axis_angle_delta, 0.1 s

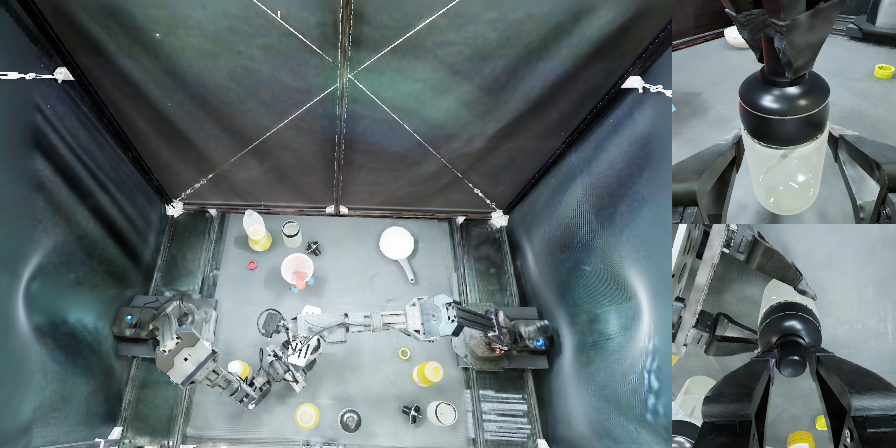R -50 66 132, 0 0 -100, 96 -27 0, 21. L -50 63 62, 66 -74 -13, -75 -66 0, 62. Camera -221 8 1250, 44 -1 -90, 3 -100 2

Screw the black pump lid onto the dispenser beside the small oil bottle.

right position: 0.1 -0.1 -0.1; rotation: -0.50 -0.04 -0.86 0.7; gripper: 4.2
left position: 0.0 0.0 -0.3; rotation: 0.63 0.60 0.49 1.0; gripper: 4.7
